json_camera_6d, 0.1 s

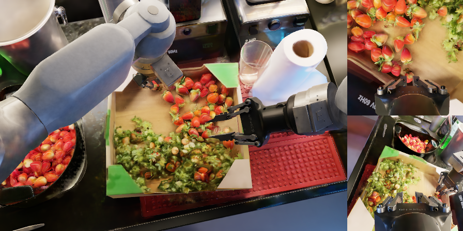R 79 29 639, -72 17 67, -22 -98 1, 28. L -51 -81 825, 0 23 97, -78 61 -14, 14. Camera 755, -1 -35 -94
{"right": {"position": [0.079, 0.029, 0.639], "rotation": [-0.659, 0.144, -0.738, -0.219, -0.976, 0.006], "gripper": 0.028}, "left": {"position": [-0.051, -0.081, 0.825], "rotation": [0.630, 0.755, -0.179, -0.776, 0.615, -0.140], "gripper": 0.014}}

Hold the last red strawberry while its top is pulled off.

{"right": {"position": [0.077, 0.029, 0.639], "rotation": [-0.659, 0.145, -0.738, -0.220, -0.975, 0.005], "gripper": 0.028}, "left": {"position": [-0.050, -0.082, 0.805], "rotation": [0.644, 0.744, -0.179, -0.765, 0.633, -0.121], "gripper": 0.011}}
